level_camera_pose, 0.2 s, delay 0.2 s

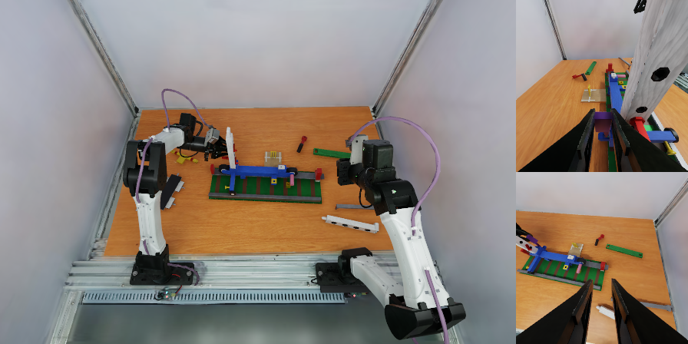R 257 667 436, -12 65 75, 99 1 15, 24. L -105 817 598, 98 21 -4, -5 3 -100, 21. Camera 944, 0 85 52, 100 0 0
R564667359488565575599501515024 L474704400598521496495503400021

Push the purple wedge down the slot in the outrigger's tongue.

L474706400598521495494504400009
